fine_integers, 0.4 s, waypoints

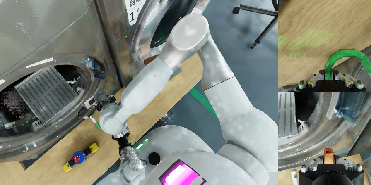R 492 0 390, 55 -8 -83, -16 -99 -1, 24. L 386 25 273, 83 -26 -49, 47 79 39, 18. Camera 203 13 1180, 23 -20 -95, -66 -75 0
49165,-42,38981,29659,-2426,9012,2393,38614,2456,27313,7739,19327,1021,1808

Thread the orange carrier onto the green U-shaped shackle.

48195,266,37801,29653,-2417,9202,806,38724,2345,27284,7733,19295,1019,204
